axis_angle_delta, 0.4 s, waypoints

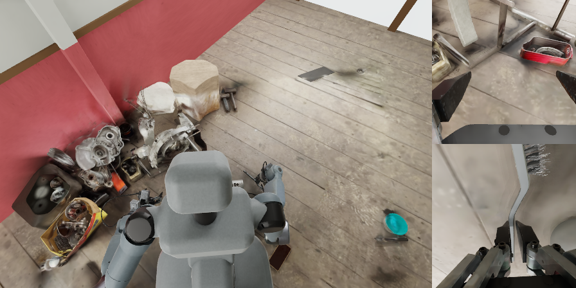R 393 -315 35, 26 23 -94, -65 76 0, 10. L 296 328 234, 78 -22 -58, -26 -97 1, 101. Camera -176 -38 1510, 51 -2 -86, -7 -100 -2

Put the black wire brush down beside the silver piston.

right position: 1.0 1.0 -0.7; rotation: -0.30 -0.02 0.95 0.4; gripper: 0.0
